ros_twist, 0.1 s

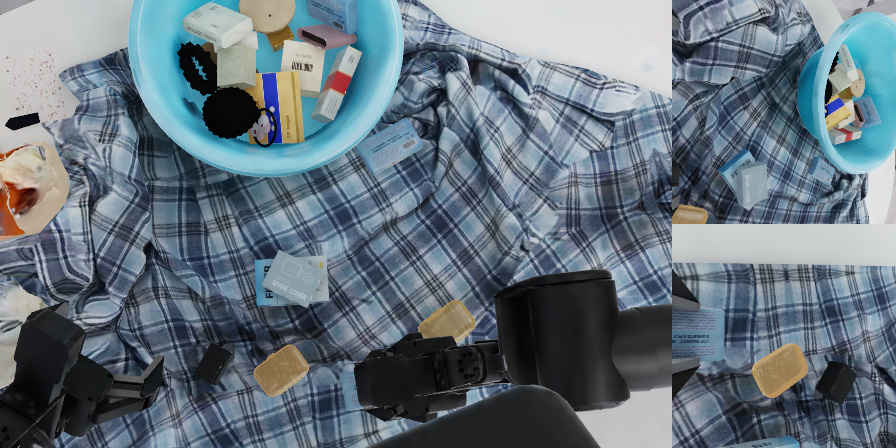R 155 -13 44, 8 56 -82, 99 -17 -2, 36. L 298 226 163, 48 -53 -70, -74 -67 0, 106. Camera 153 36 1093, 19 -7 -98, -33 -94 0

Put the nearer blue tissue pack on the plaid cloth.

right_twist: {linear: {x: 0.158, y: -0.136, z: 0.072}, angular: {x: 0.00, y: 0.03, z: -0.13}}
right_gripper: {position: 0.000}
left_twist: {linear: {x: 0.000, y: 0.000, z: 0.000}, angular: {x: 0.00, y: 0.00, z: 0.00}}
left_gripper: {position: 0.107}
